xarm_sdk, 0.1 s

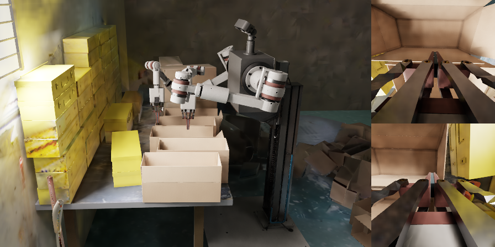R 480 -164 238, 1 15 -99, 99 -11 -1, 0. L 317 -35 239, 1 0 -100, -99 11 -1, 0. Camera 524 1775 922, -10 -93 -34, -99 11 0
right.set_servo_cartesian([480.3, -164.4, 238.1, -179.4, -8.5, 83.7])
right.set_gripper_position(0)
left.set_servo_cartesian([316.8, -34.6, 239.0, -179.5, 0.3, -96.2])
left.set_gripper_position(0)

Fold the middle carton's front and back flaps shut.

pass
